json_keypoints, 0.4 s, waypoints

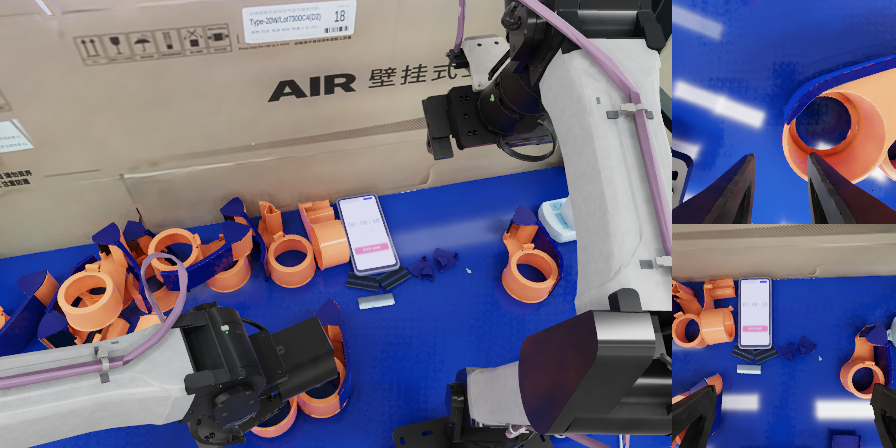R 275 -273 316, 47 1 -88, 0 -100 -1, 90. L 86 62 105, 23 11 -97, 37 -93 -2, 29. Camera -123 -21 733, 59 -13 -80, -21 -98 0
{"right": {"points": [218.9, -274.0, 422.2, 275.1, -217.7, 317.0, 275.1, -327.3, 315.4]}, "left": {"points": [58.3, 48.8, 221.6, 94.7, 38.7, 105.0, 76.6, 84.5, 105.8]}}

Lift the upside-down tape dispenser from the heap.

{"left": {"points": [57.3, 41.8, 188.7, 96.2, 27.0, 73.5, 78.4, 72.4, 72.0]}}
